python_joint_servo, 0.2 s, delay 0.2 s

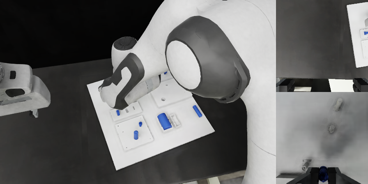R joints 18 29 3 -128 -4 158 58, 508 -53 41, 2 1 -100, 20 -98 0, 12. L joints 0 -38 0 -159 -1 120 44, 328 249 298, -1 -2 -100, 2 -100 2, 78. Camera -8 16 796, 57 -12 -81, -21 -98 0
right.servo_j([0.316, 0.511, 0.050, -2.228, -0.069, 2.761, 1.006])
right.gripper.move(0.012)
left.servo_j([-0.003, -0.665, 0.003, -2.771, -0.015, 2.095, 0.773])
left.gripper.move(0.078)

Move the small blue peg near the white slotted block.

right.servo_j([0.356, 0.493, 0.050, -2.203, -0.064, 2.699, 1.068])
right.gripper.move(0.000)
